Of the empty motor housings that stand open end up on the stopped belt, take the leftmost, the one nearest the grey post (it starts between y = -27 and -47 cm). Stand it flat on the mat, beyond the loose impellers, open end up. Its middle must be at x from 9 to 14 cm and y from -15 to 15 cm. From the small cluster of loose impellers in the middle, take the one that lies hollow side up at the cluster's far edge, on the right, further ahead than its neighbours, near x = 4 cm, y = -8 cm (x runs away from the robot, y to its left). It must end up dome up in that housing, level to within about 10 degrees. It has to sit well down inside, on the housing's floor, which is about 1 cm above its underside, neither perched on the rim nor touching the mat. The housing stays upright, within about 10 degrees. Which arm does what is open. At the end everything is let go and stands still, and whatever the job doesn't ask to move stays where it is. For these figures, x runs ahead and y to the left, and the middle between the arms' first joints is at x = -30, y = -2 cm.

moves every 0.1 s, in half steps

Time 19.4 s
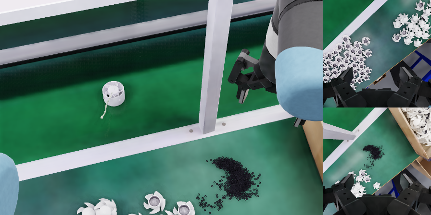C557 R546655350499600500588501453085 L429652318500600499590500457085

R502516498498510502488 L516514505500496500469
R502534498496520504488 L533530510500492500469
R504566494495540508489 L549546515500488500470
R503584492493550510500 L553550515500488500485
R505600492491560513500 L563560518500486500500
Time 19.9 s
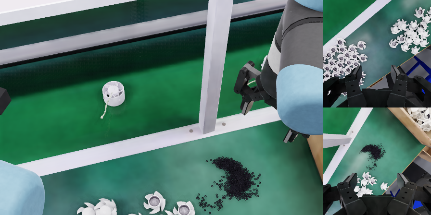C557 R547666349494600498574503433073 L438659320500600500593500463054

R506600494491560513500 L569566520500484500500
R508604505491562515500 L573572521500482500500
R509606513491560515500 L573572520500482500500
R510608535491560515500 L573572520500482500500
R511608551489560513500 L573572520500482502500
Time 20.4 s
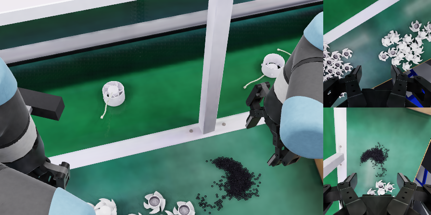C557 R549688353482598498535505406073 L454674326500600501597500476054

R513602581491554513500 L573572521500482502500
R514596599491548511500 L573574521500482502500
R515580619493536508500 L571572520500482500500
R516566627494530506500 L571572520500482500500
R516548635496518504500 L571572520500482500500
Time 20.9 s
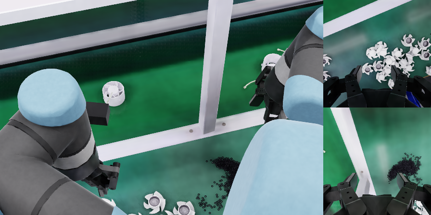C557 R553706378475597500504501400073 L471689331500600502600500490054

R514538635496512504500 L571574520500482502500
R513528639496504502500 L571572520500482502500
R513524639 L571572520500482502500
R525522639 L571572520500482500500
R540520634 L571574518500482500500
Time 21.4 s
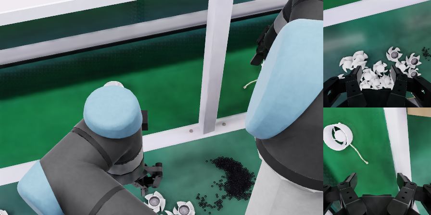C557 R557711410474597500500500400073 L488705336500600503600500504054

R569520612 L565566516500484500500
R592518594 L559560516500486502500
R592514560 L549550515500488502500
R577512541 L545546513500488502500
R541510513 L526528506500492500500
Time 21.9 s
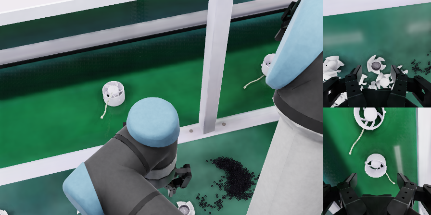C557 R575713428474597500500500400073 L500716340499600503599500515054

R518510505 L512514501
R500508496
R500508496
R500506498
R500504498
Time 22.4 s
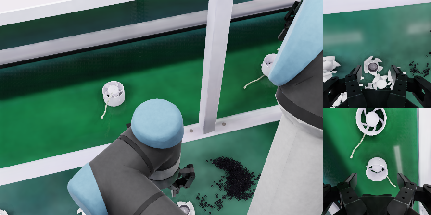C557 R576714428474597500500500400073 L501717340499600504599500516054

hold
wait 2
R496516500 L494520496
R490532501 L488540493
R484554501 L488552495
R478564501 L494546500
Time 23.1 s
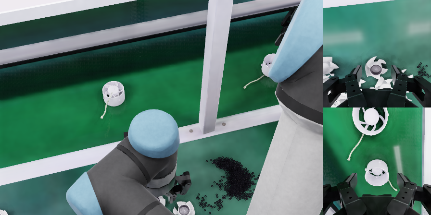C557 R574720428474597500500500400073 L500724339499600503599500516054

R482556499 L498526502
R484540499 L498512502
R492518498 L498496500502500500460
R492510500 L500492502502500500460
R496498500500502500460 L500488500500500500460
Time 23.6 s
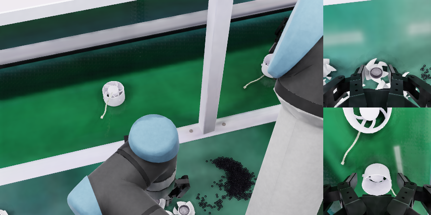C557 R573726428474597500500500400073 L499726339499600504599500516040

R496494500500502500460 L500488502500500500460
R496490500502500500460 L500470502500500498460
R496484500502498500460 L500454504502500498460
R498480502502500500460 L502440502
R498478504502500500460 L502440502
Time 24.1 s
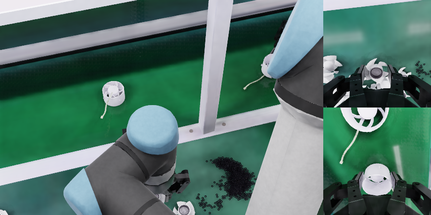C557 R572726428474597499500499400050 L499718339499600503599501516041

R498466504502500500460 L502458504
R498454506 L502478504
R498444506 L502494504
R498444506 L502496502
R498458506 L502496502
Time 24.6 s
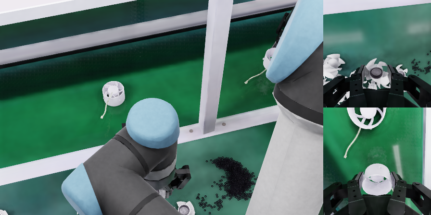C557 R572719427474596498500498400050 L499715339499600504599500516041

R498472506 L502496502
R498484506
R498486506
R498486506
R498488504
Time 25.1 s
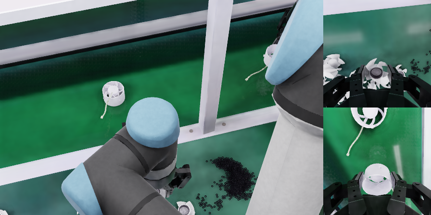C557 R572717428474597499500499400050 L499714339499600504599500516041

R500492502
R500496502
hold
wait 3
R485492483 L492490497501500490490
R472482468 L486482495503500482490
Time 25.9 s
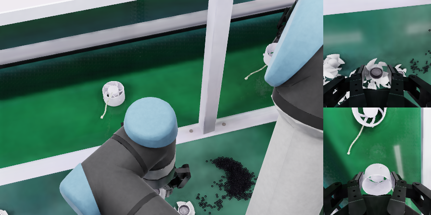C557 R571715427474597500500500400050 L499713339503600504599497516041

R448468435 L473464490506500464490
R435460416 L469456486509498455490
R435464388 L461446480511498445490
R448472379 L461446480511496445490
R474490367 L459444481511498443490
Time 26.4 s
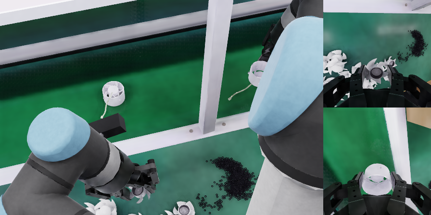C557 R559708405474597500500500400050 L492702336539591512590460516040

R489502362502502500490 L459444481511496443490
R495514362 L457446481511498445490
R489514362 L457446481509496445490
R468514370500504500490 L461450482509498449490
R450512375 L463452482507498451490
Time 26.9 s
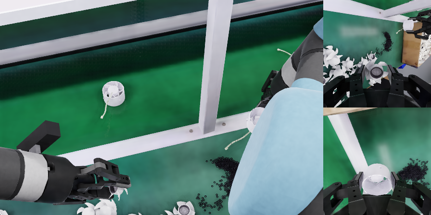C557 R554710375474597501498501400050 L483689332573566519564425512040

R421510391500506502490 L467460484507498457490
R404506404 L469462484506498460490
R385504423502504502490 L473468486506498466490
R378504433502504500490 L475470488504498468490
R369506450502506500490 L477474487504498470490
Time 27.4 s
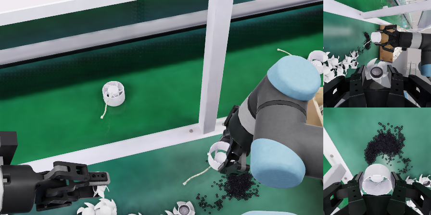C557 R531711357473596504495502400050 L477680329588540523540409508040

R367510458 L477474489504498470490
R364514474500504502490 L479478489504498474490
R365520482500504502490 L479480491503498476490
R364524498500506500490 L488490493501500486490
R364528506 L494498496500500492490
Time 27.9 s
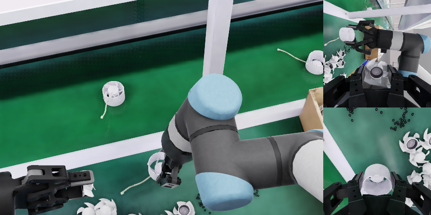C557 R500713353473596507491504401050 L473675327594523525523403505040

R386540511498504500490
R408552510
R452552505
R480546501
R502528498
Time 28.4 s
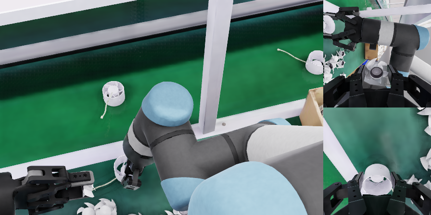C557 R485721356472596507490504401050 L473676327594523525522403506040

R502518496
R502510496498502498518
R502510496500502498518
R504510496500500498518
R504508496498500498513
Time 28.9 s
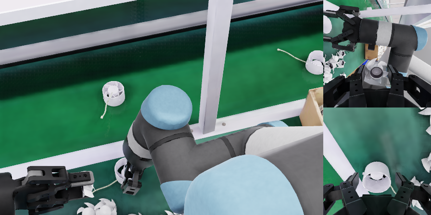C557 R486722355473596507489505401067 L473676327594523525522403506040

R508484496498500500500
R512460495498500502500
R511428485499496520489
R509416477496492536489
R500420470497490552490
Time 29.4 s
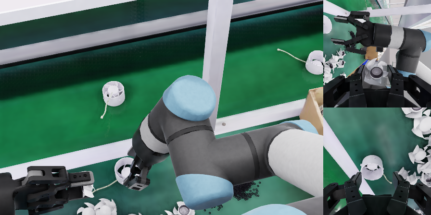C557 R487711352459591503492500400057 L473676327594523525522403506040

R492436470495488554500
R488450469497488556500
R488450469496488558500
R490450469498490558500
R490448469496488558500
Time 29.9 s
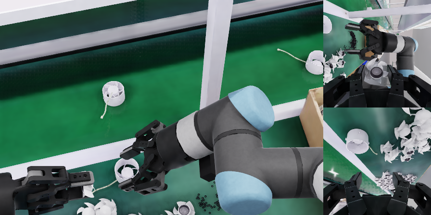C557 R484700345424564494503494400057 L473676327594523525522403506040

R490448469497488556500
R490448469495488556500
R490450469497490556500
R490450471497488556500
R492450470498488558500
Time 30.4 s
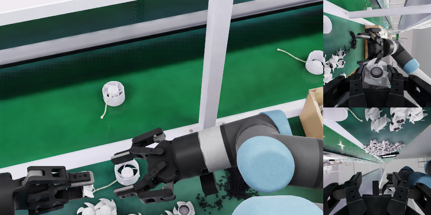C557 R482690338405529485513494401057 L473676327594523525522403506040

R492450470496488558500
R494452472495490554500
R492454472497490552500
R495462478499492544500
R495470480498492538500
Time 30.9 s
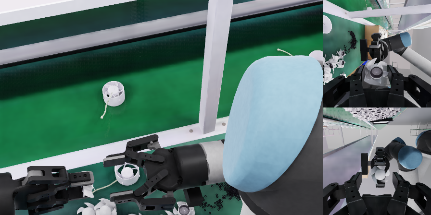C557 R480678331404486477524499403057 L473676327594523525522403506040

R497484488497494520500
R498494494499496510500
hold
hold
hold
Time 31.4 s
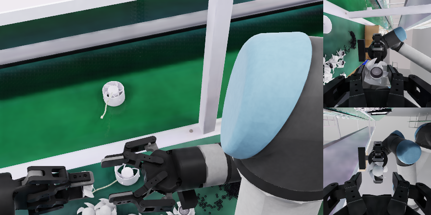C557 R480677330406479475526500403057 L473676327594523525522403506040

hold
R484498493502500496500
R467496488502500494500
R461494486
R465494490
R482494495
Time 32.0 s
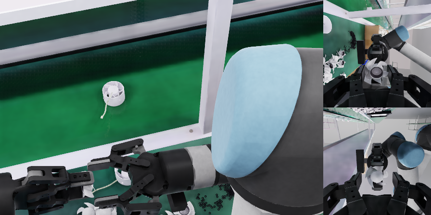C557 R474676328405481475526499403057 L473676327594523525522403506040

R492498498
hold
hold
R500500500500500500460 L500500500500500500514
R500500500500500500460 L500500500500500500512
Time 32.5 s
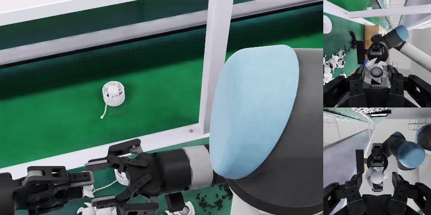C557 R473676328405481475526499403048 L473676327594523525522403506043

R500500500500500500460 L500500500500500500512
R500500500500500500460 L500500500500500500508
R500500500500500500460
R500500500500500500460
L486496497
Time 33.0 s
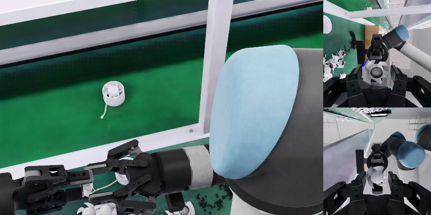C557 R473676328405481475526499403041 L473676327594523525522403506053

L469492492
R500508508503500488490 L453484489498500508500
R500508508503500488490 L461486488499500510500
R503512512507502480490 L455480487499500516500
R502506506503502490490 L467484490499500510500
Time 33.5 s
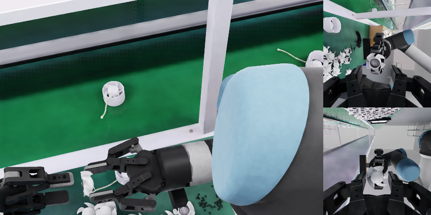C557 R474678329404490474526500403041 L464674325592529525528404509053

R505514514508502475490 L469480492499500514500
R505520518510500467490 L476482495497500514500
R508530528515500449490 L480484497501500512500
R508532530515502445490 L490490499
R510534531516502443490
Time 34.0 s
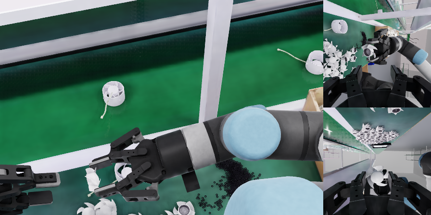C557 R475684334406522475526501403041 L460671324590536524535407510053

R510536531516502441490
R510536531516502441490
R510536527515502443490
R510534527517502445490
R510532529517500445490
